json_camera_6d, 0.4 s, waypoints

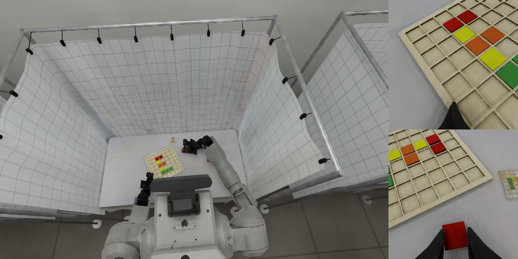R -71 149 1392, -77 33 54, -2 -86 50, 24. L -288 325 1331, 7 -43 90, 98 20 2, 0. Camera 1355, 0 -45 -90
{"right": {"position": [-0.071, 0.149, 1.392], "rotation": [-0.632, -0.381, -0.674, -0.015, -0.864, 0.503], "gripper": 0.024}, "left": {"position": [-0.288, 0.325, 1.331], "rotation": [0.192, -0.881, -0.431, 0.979, 0.204, 0.019], "gripper": 0.000}}

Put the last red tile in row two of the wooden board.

{"right": {"position": [-0.171, 0.148, 1.385], "rotation": [-0.687, -0.154, -0.710, -0.239, -0.875, 0.421], "gripper": 0.013}, "left": {"position": [-0.288, 0.326, 1.331], "rotation": [0.192, -0.881, -0.433, 0.979, 0.204, 0.019], "gripper": 0.000}}
